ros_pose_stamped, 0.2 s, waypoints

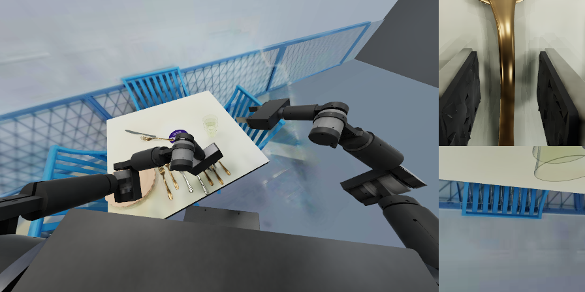R 597 -66 231, 51 68 -53, -80 61 0, 86. L 418 73 17, 16 -22 -96, 59 -76 27, 24. Base. Head 6 54. Camera 152 8 609, 56 6 -82, 10 -99 0
right_pose: {position: {x: 0.5966, y: -0.0663, z: 0.2310}, orientation: {x: -0.388, y: 0.784, z: 0.216, w: 0.434}}
right_gripper: {position: 0.0860}
left_pose: {position: {x: 0.4182, y: 0.0726, z: 0.0169}, orientation: {x: 0.938, y: 0.318, z: 0.039, w: 0.131}}
left_gripper: {position: 0.0244}
base: {forward: 0.0000, left: 0.0000, turn_left: 0.000}
head: {pan: 0.100, tilt: 0.950}

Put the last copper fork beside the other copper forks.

right_pose: {position: {x: 0.5967, y: -0.0664, z: 0.2313}, orientation: {x: -0.388, y: 0.784, z: 0.216, w: 0.434}}
left_pose: {position: {x: 0.4192, y: 0.0726, z: 0.0406}, orientation: {x: 0.937, y: 0.320, z: 0.041, w: 0.132}}
left_gripper: {position: 0.0249}
